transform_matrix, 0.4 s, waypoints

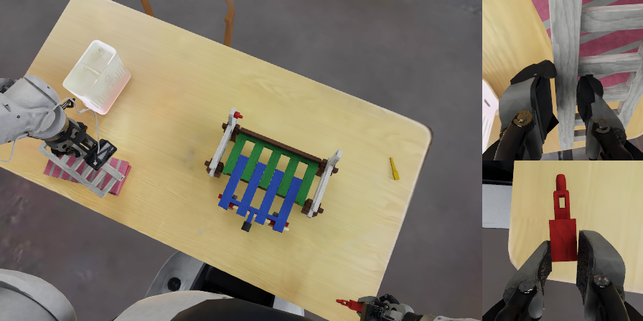R 177 -283 53, -7 59 -80, 99 11 -1, 20. L 259 511 91, -7 1 -100, -98 21 7, 16. Camera 204 42 920, 22 9 -97, 39 -92 0
right matrix: -0.080 0.994 -0.069 0.177 0.798 0.105 0.593 -0.283 0.597 -0.008 -0.802 0.053; gripper: 0.020
left matrix: -0.210 -0.975 -0.070 0.259 -0.978 0.209 0.012 0.511 0.002 0.071 -0.997 0.091; gripper: 0.016

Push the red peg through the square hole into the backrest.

right matrix: -0.082 0.995 -0.063 0.179 0.799 0.103 0.592 -0.283 0.595 -0.002 -0.804 0.061; gripper: 0.000
left matrix: -0.210 -0.975 -0.070 0.261 -0.978 0.210 0.011 0.505 0.004 0.070 -0.998 0.205; gripper: 0.000
